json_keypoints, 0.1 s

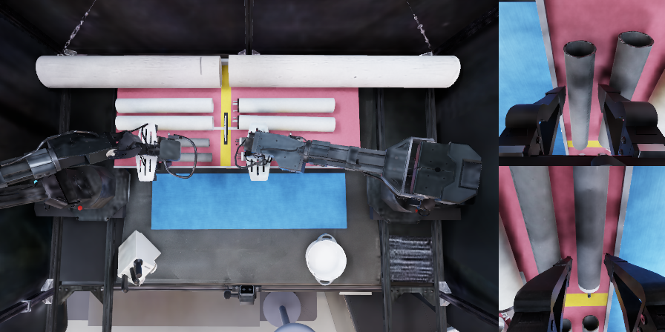R 97 -16 80, 0 1 -100, -100 -1 0, 33. L 93 237 78, 0 -35 -94, 100 1 0, 35. Camera 1 1 861, 8 0 -100, 1 -100 1
{"right": {"points": [97.0, -16.7, 199.8, 124.0, -15.7, 79.9, 71.0, -16.2, 79.7]}, "left": {"points": [93.0, 278.9, 190.4, 120.9, 237.3, 77.8, 65.6, 236.7, 78.0]}}

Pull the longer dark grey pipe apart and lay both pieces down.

{"right": {"points": [97.7, -20.1, 194.7, 124.7, -20.4, 74.7, 70.9, -21.0, 74.7]}, "left": {"points": [95.2, 277.7, 190.9, 122.5, 236.7, 78.2, 68.2, 236.0, 78.4]}}
